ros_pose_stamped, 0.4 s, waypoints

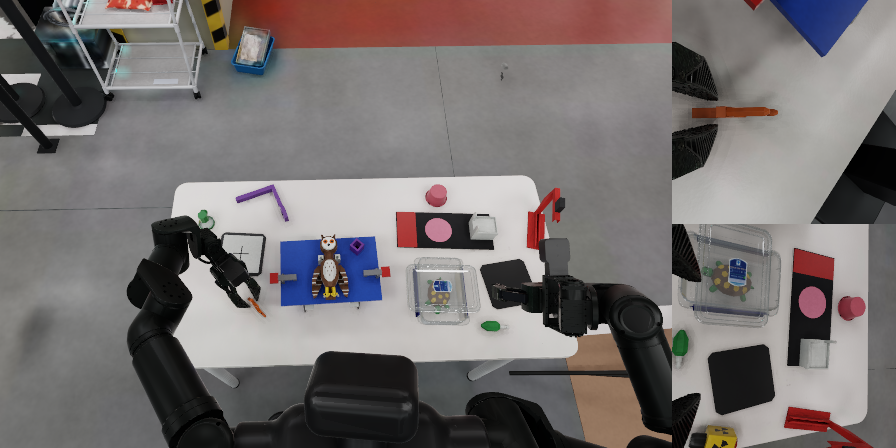R 344 -400 264, 48 0 -87, 0 -100 0, 95. L 401 268 13, -36 -33 -87, -67 75 -1, 24. Camera 1 41 1280, 45 -2 -89, -3 -100 1
right_pose: {position: {x: 0.3437, y: -0.4000, z: 0.2636}, orientation: {x: 0.968, y: 0.001, z: 0.250, w: 0.001}}
right_gripper: {position: 0.0946}
left_pose: {position: {x: 0.4012, y: 0.2677, z: 0.0131}, orientation: {x: 0.344, y: -0.904, z: 0.095, w: 0.237}}
left_gripper: {position: 0.0241}

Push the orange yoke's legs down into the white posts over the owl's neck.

right_pose: {position: {x: 0.3436, y: -0.4000, z: 0.2638}, orientation: {x: 0.968, y: 0.002, z: 0.250, w: 0.002}}
left_pose: {position: {x: 0.4005, y: 0.2684, z: 0.0111}, orientation: {x: 0.345, y: -0.903, z: 0.094, w: 0.237}}
left_gripper: {position: 0.0000}
